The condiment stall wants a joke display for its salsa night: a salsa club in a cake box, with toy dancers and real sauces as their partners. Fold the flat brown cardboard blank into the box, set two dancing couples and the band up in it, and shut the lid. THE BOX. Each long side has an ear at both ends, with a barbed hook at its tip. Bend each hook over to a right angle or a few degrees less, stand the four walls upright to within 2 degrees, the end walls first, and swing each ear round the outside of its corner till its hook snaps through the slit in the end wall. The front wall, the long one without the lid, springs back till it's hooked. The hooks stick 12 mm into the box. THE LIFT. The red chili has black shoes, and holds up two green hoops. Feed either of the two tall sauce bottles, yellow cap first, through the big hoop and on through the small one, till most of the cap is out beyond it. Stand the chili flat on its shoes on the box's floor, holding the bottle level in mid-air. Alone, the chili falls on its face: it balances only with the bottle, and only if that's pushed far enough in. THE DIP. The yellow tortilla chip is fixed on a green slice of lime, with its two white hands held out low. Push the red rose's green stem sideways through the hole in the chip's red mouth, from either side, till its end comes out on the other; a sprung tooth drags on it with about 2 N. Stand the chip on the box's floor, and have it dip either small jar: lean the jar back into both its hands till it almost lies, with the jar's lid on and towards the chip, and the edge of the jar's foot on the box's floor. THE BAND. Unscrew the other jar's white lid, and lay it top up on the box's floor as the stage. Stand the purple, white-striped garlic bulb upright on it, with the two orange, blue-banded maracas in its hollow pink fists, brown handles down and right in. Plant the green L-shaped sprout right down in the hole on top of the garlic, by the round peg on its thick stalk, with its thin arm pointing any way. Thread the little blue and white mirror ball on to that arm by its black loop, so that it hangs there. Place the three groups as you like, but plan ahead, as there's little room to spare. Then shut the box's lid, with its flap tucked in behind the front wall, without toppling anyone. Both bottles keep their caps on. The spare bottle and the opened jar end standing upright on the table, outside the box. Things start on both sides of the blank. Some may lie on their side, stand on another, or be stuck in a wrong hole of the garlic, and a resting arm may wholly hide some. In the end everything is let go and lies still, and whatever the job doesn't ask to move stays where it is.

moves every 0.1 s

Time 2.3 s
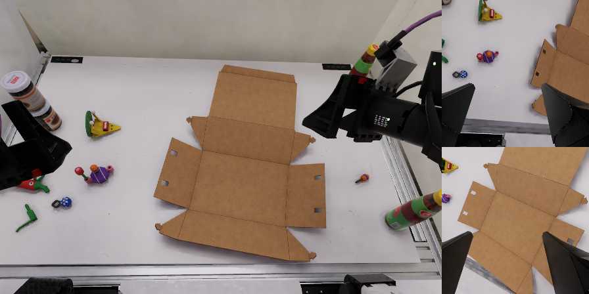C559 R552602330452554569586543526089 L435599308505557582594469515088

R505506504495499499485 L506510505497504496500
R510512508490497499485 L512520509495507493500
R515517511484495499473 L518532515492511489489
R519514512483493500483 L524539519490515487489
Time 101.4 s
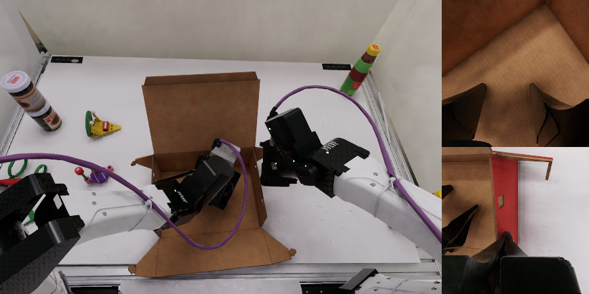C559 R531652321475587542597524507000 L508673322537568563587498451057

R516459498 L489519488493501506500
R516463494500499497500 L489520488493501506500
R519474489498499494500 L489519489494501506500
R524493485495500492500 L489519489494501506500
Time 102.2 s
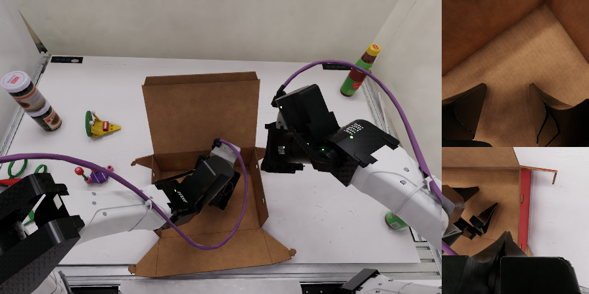C559 R529637323470584545595529509000 L508673322537568563587498451057

R522507492497500492500 L489519488493501506500
R522507492497500492500 L489519489494501506500
R521506492497501492500 L489519489494501506500
R522506493497501492500 L489519489494501506500
R522506493498501492500 L489519488493501506500
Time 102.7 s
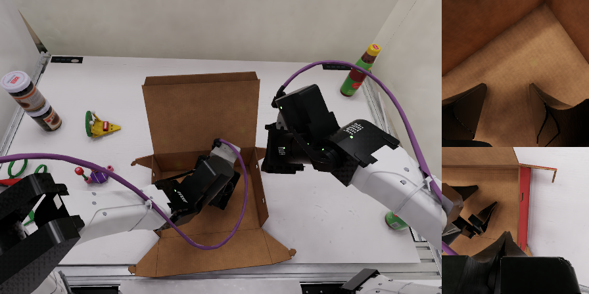C559 R529637322470584544595529509000 L508673322537568563587498451057

R521506493498501492500 L489519488493501506500
R521507493498501492500 L489520488493501506500
R521507493497500492500 L489519489494501506500
R521506493497500493500 L489519489494501506500
R521506493497500493500 L489519488493501506500
R521507493498501492500 L489519488493501506500
R521507493498501492500 L489519488493501506500
R521507493498501492500 L489519489494501506500
R520507493498500492500 L489519489494501506500
R520506492498500493500 L489519488494501506500
R520507492497500493500 L489520488493501506500
R520507492497500492500 L489519488493501506500
R521507493498500492500 L489519488493501506500
R521507493498501492500 L489519488493501506500
R521506493498500492500 L489519489494501506500
R520507493498500492500 L493512494496501504500
R520507492498500493500 L498504499499500501500
R520507493498500493500 L498498498
R520507492497500493500 L498492498
R518505497500495492525 L487490497498498502500
R517505502503490491525 L477489495497496503500
R514503508507484491540 L465490492496493503500
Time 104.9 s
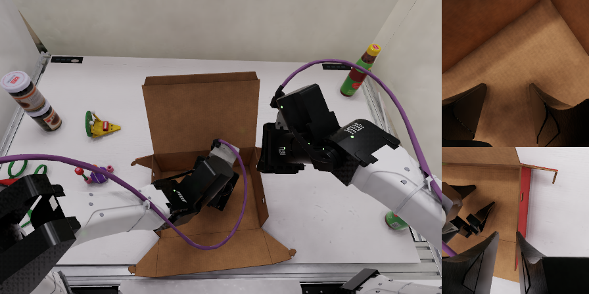C559 R529637322468584544595528514026 L506672320535570562587499451057

R512502515510479491537 L459491491496491502500
R509502519512476491530 L461493494497491501500
R508504521513474490513 L468495498498491500500
R506506521514473490500 L480496501499493499500
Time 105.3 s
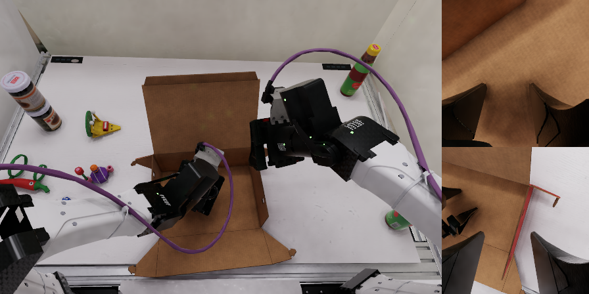C559 R527636327461580546590523537059 L497673317531573561589500455057

R506507521514473491500 L487498502499494499500
R505509522514473491512 L490498503500495499500
R505512522514472491512 L491499503500496500500
R505514520513474492515 L491500503500496500500
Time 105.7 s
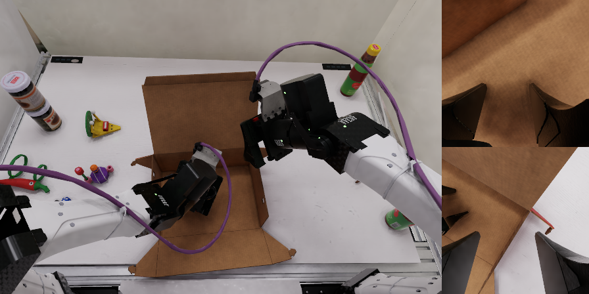C559 R525637333452575545578515560071 L496673317530573561590499456057

R506513517512476492507 L491501503500496500500
R509510512510483493505 L491501503500496500500
R510510508507487494500 L491502503500496500500
R511511506506490494500 L490503503500496500500
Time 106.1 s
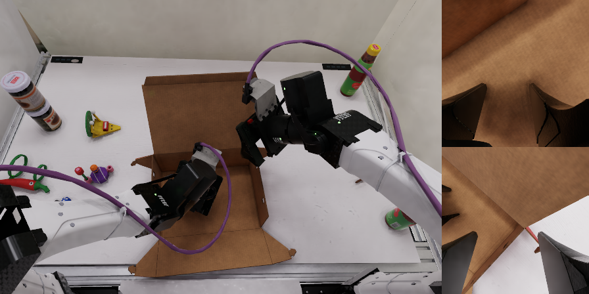C559 R523637337445571543567507574077 L497673317531573561590499456057

R513512504503493494500 L490504503500496500500
R514513502501496494500 L490505502499496500500
R515513500500498494500 L490507502499496501500
R516512499499499494500 L490509502499496501500
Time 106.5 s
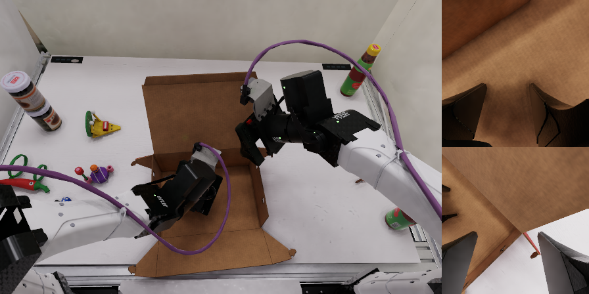C559 R522637338443570543564505577077 L497673317531572562590498456057

R516512499499500495500 L490511502499496501500
R516512499499500495500 L490512501498496502500
R516512499499501495500 L489514501498496502500
R516513499498501494500 L489516500497497503500
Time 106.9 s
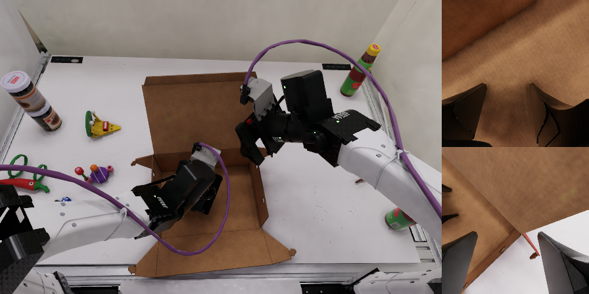C559 R522637338443570543563504577077 L497673318532571563590498457057

R517513498498501494500 L488516499497497503500
R517513498498501494500 L488516498496497503500
R517513498498501494500 L487516496495497503500
R517513498498501494500 L487517496495498504500
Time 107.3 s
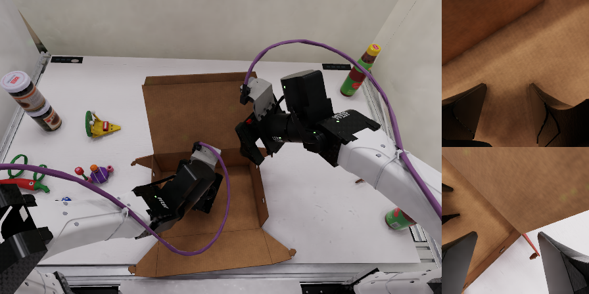C559 R522637338443570543563504577077 L498673319532569564590498457057

R517513498498501494500 L487517495495498504500
R517513498498501494500 L487516495495498504500
R515513497498501495500 L487517495495498504500
R512513495497500495500 L486517495495498504500
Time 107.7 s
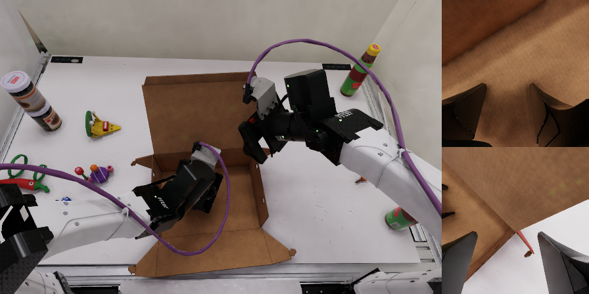C559 R524637339444570544563503577077 L498673319532569565591498458057

R508512494497500496500 L486517495495498504500
R507511494497500496500 L486517494494498504500
R506511494497501497500 L487517494494498504500
R506511494497501497500 L486517494494498504500
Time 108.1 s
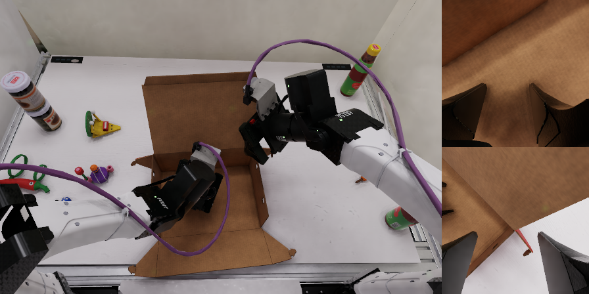C559 R524637339444571543563502578077 L498673319532569565591498458057

R506510495497501497500 L486517494494498504500
R506511495497501497500 L486517494494498504500
R506510494497501497500 L486517494494498504500
R506510495497501498500 L487517494494498504500
R506510495497501498500 L486517494494498504500
R506510495497501498500 L486517494494498504500
R505510494497501498500 L486517494494498504500
R505510494497501498500 L486517494494498504500
R504509494497501498500 L486517494494498504500
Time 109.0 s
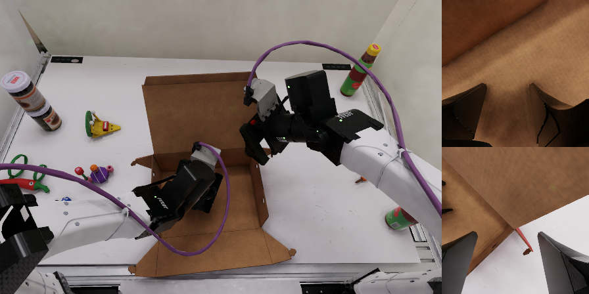C559 R525638339445571543563502578077 L498673319532569565591498458057

R504508495497501498500 L486517494494498504500
R504507495497501498500 L487517494494498504500
R504507496498501498500 L487517494494498504500
R504507496498501498500 L486517494494498504500
R504507496 L486517494494498504500
R504507496 L486517494494498504500
R504507496 L487517494494498504500
R504507496 L487517494494498504500
R504507496 L486517494494498504500
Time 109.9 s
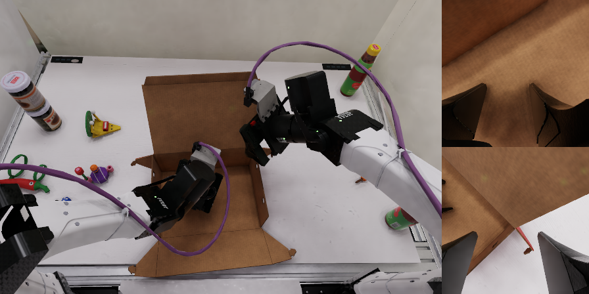C559 R525639338445572542563502578077 L498673319532569565591498458057

R503506497 L487517494494498504500
R502503498 L486517494494498504500
L486517494494498504500
L486517494494498504500
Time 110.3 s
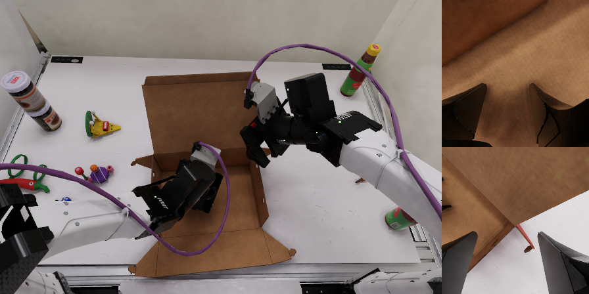C559 R526640338446573542564502577077 L498673319532569565591498458057

L486517494494498504500
L486517494494498504500
L486517494494498504500
L486517494494498504500
L486517494494498504500
L486517494494498504500
L486517494494498504500
L486517494494498504500
R500508500 L486517494494498504500
R501515501 L486517494494498504500
R501522501 L486517494494498504500
R499522504 L486517494494498504500
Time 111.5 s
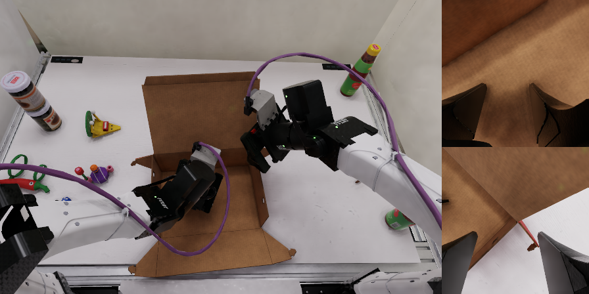C559 R527645336447575540564504577077 L498673319532569565591498458057

R498514507503501501500 L486517494494498504500
R497511509503501502500 L486517494494498504500
R497508509504500502500 L486517494494498504500
R497506508503500502500 L486517494494498504500
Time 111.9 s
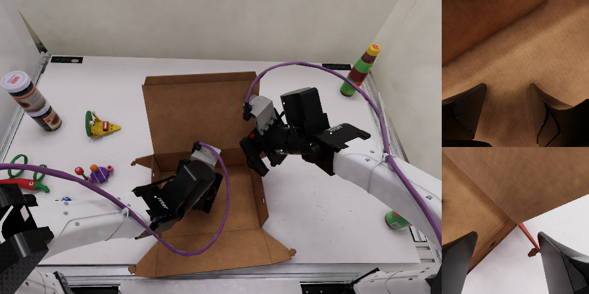C559 R527649336447575541564503577077 L498673319532569565591498458057

R498505507 L486517494494498504500
R498503506 L486517494494498504500
R498501503502502501500 L487517494494498504500
R497501499502504501500 L486517494494498504500
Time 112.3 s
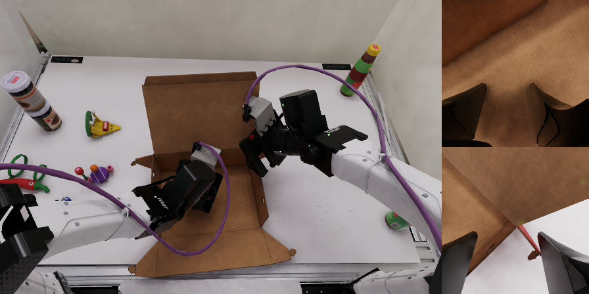C559 R527651336448575541564503577077 L498673319532569565591498458057

R497501496502506501500 L486517494494498504500
R497498497502511502493 L486517494494498504500
R497494496502515503493 L486517494494498504500
R496491499502520504485 L486517494494498504500
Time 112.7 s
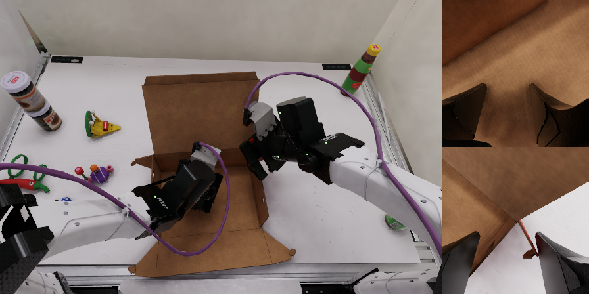C559 R528653335453576546571501570070 L498673319532569565591498458057

R495490501503524504490 L486517494494498504500
R496490504503524504487 L486517494494498504500
R496490505503523504493 L486517494494498504500
R497490506503521504489 L486517494494498504500
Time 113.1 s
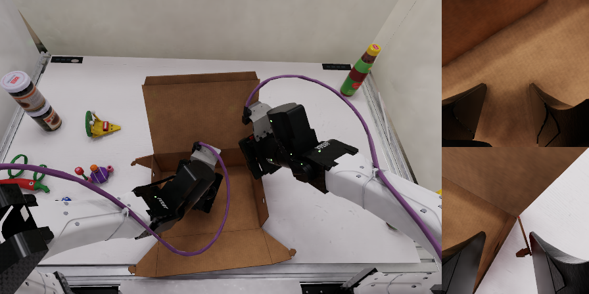C559 R528653335464576554583501555055 L498673319532569565591498458057

R497490505503520505493 L487517494494498504500
R497490505503519505490 L487517494494498504500
R497490505503518505494 L486517494494498504500
R497491505503518504490 L486517494494498504500
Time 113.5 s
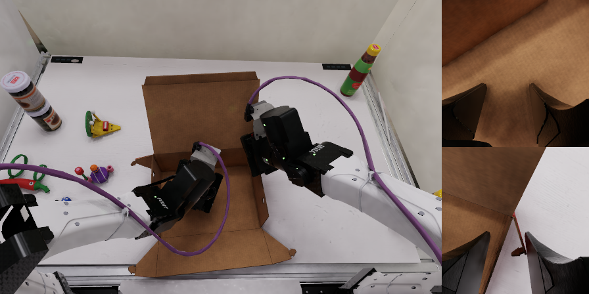C559 R528653335473576559591501541044 L498673319532569565591498458057

R496491505503518504493 L487517494494498504500
R496491505503521504485 L486517494494498504500
R496491505502523504489 L486517494494498504500
R496492505502519503492 L486517494494498504500
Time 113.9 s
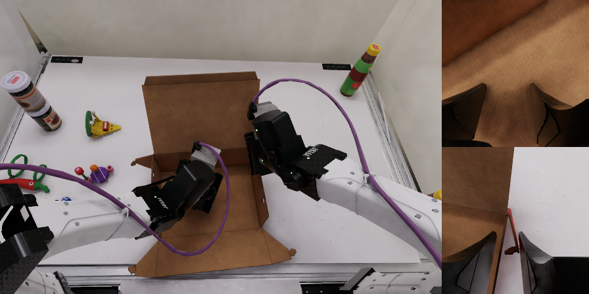C559 R529653335483575564597500525029 L498673319532569565591498458057

R495492506502513503500 L486517494494498504500
R495491505502508504500 L486517494494498504500
R494491505502504504500 L486517494494498504500
R493491505502503503500 L486517494494498504500
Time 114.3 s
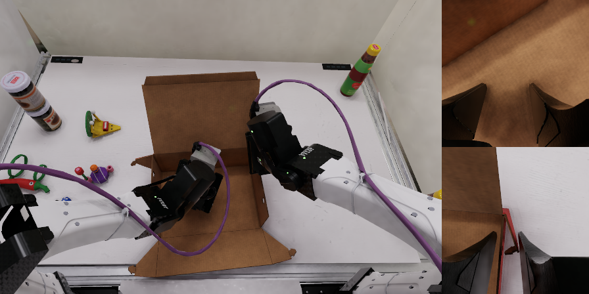C559 R530653336487575565598501518028 L498673319532569565591498458057

R493491505502502503500 L487517494494498504500
R493491505502502503500 L486517494494498504500
R493491505502501503500 L486517494494498504500
R493491505502501502500 L486517494494498504500
R493491505502501502500 L487517494494498504500
R493491505502501502500 L486517494494498504500
R492491505502501503500 L486517494494498504500
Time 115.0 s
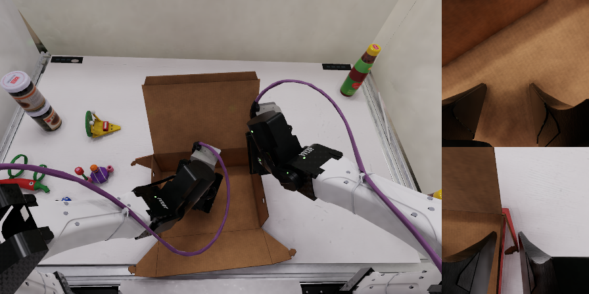C559 R530653335488575565598501518028 L498673319532569565591498458057

R492491505502501503500 L486517494494498504500
R492491505502501503500 L486517494494498504500
R492491505502501503500 L486517494494498504500
R492491505502501503500 L486517494494498504500
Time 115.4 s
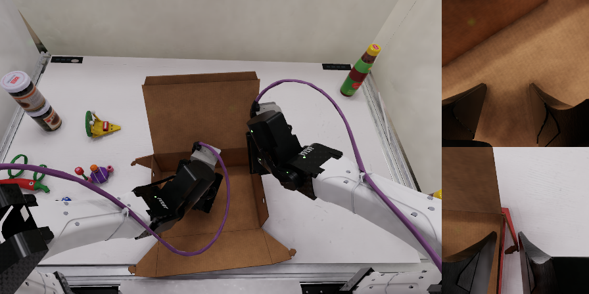C559 R530653335488575565599501517028 L498673319532569565591498458057

R492491505502501503500 L486517494494498504500
R492491505502501503500 L486517494494498504500
R492491506503500503500 L486517494494498504500
R492491506503500503500 L486517494494498504500
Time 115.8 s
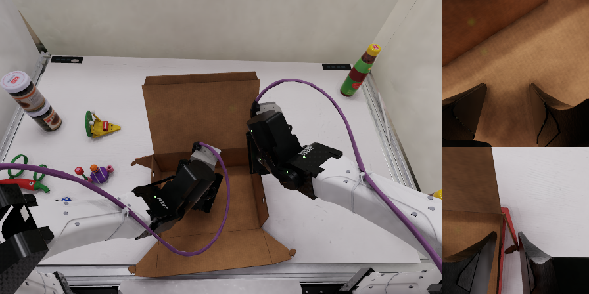C559 R530653335488575565599501517028 L498673319532569565591498458057

R492492506503500503500 L486517494494498504500
R492492505503500503500 L486517494494498504500
R492491506503500503500 L486517494494498504500
R492491506503500503500 L486517494494498504500
R492491506503500503500 L486517494494498504500
R492491506503500503500 L486517494494498504500
R492491506503500503500 L486517494494498504500
R493492506503501503500 L487517494494498504500
R494492507502502502500 L486517494494498504500
R496495505502504502500 L486517494494498504500
R498497504501506501500 L487517494494498504500
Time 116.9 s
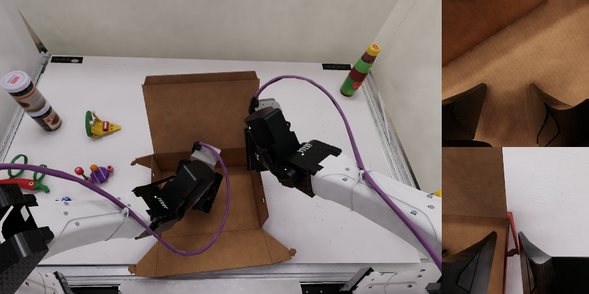C559 R528651337488574566599502515028 L498673319532569565591498458057

R500499501501506501493 L487517494494498504500
R500500500500506501493 L487517494494498504500
R500500500500504501494 L486517494494498504500
L486517494494498504500
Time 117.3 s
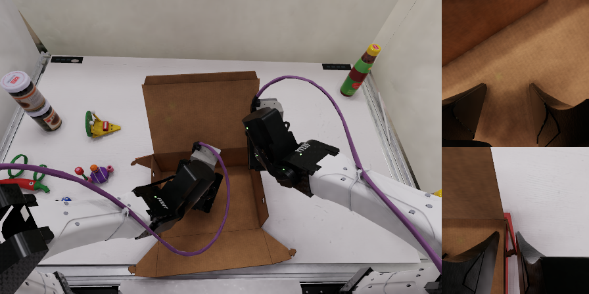C559 R529651337491573567599502510022 L498673319532569565591498458057

R498500499 L486517494494498504500
R497500499 L487517494494498504500
R497500499 L486517494494498504500
R498500499 L487517494494498504500
